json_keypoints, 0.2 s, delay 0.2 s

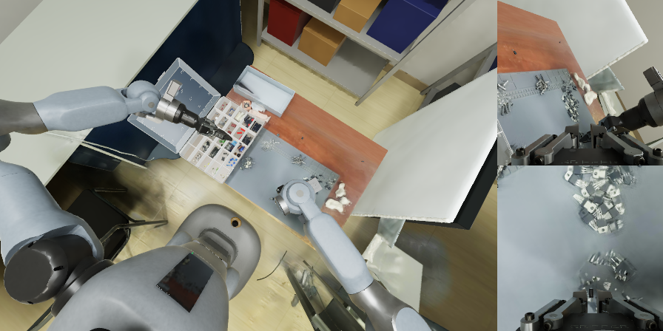R 388 -113 25, 1 1 -100, -45 -89 -1, 10. L 435 172 198, 22 -91 -36, -45 -42 79, 13. Camera 297 -17 896, 14 11 -98, 58 -82 -1
{"right": {"points": [387.2, -113.5, 144.5, 395.1, -99.5, 24.7, 381.6, -126.2, 24.4]}, "left": {"points": [409.2, 280.4, 241.6, 427.6, 164.7, 211.0, 442.5, 178.6, 185.2]}}

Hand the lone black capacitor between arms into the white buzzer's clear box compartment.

{"right": {"points": [388.1, -114.3, 135.8, 395.4, -101.0, 15.9, 382.4, -126.7, 15.7]}, "left": {"points": [409.0, 280.4, 241.4, 427.6, 164.8, 210.7, 442.2, 178.3, 185.4]}}
